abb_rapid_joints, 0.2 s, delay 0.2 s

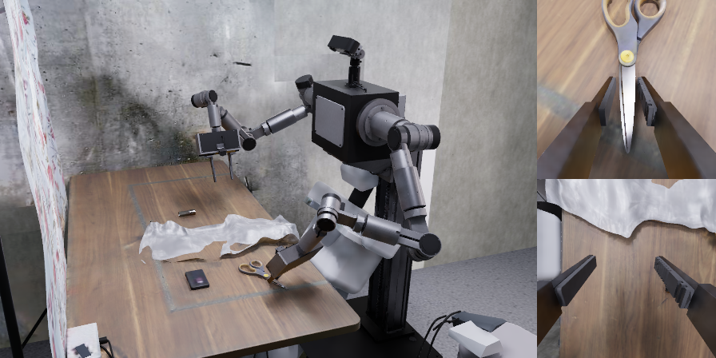R joints 156 -84 -99 -73 44 132 -62, 423 -198 162, -3 35 -94, 100 4 -2, 60. L joints -94 -53 107 -117 -60 74 36, 416 323 16, 26 -55 -79, -91 -42 0, 23. Camera 909 1611 836, -32 -88 -34, -94 35 0
T_ROB_R: MoveAbsJ [156.4,-83.7,-99.4,-73.2,44.4,132.4,-61.7], vmax, fine, tool0;
T_ROB_R: g_MoveTo 59.6;
T_ROB_L: MoveAbsJ [-93.6,-53.1,106.5,-116.6,-59.5,74.1,35.9], vmax, fine, tool0;
T_ROB_L: g_MoveTo 22.7;

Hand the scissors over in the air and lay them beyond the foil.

T_ROB_R: MoveAbsJ [156.4,-83.7,-99.3,-73.2,44.3,132.4,-61.7], vmax, fine, tool0;
T_ROB_R: g_MoveTo 59.4;
T_ROB_L: MoveAbsJ [-94.5,-50.8,104.5,-119.7,-62.3,76.6,33.5], vmax, fine, tool0;
T_ROB_L: g_MoveTo 50.8;
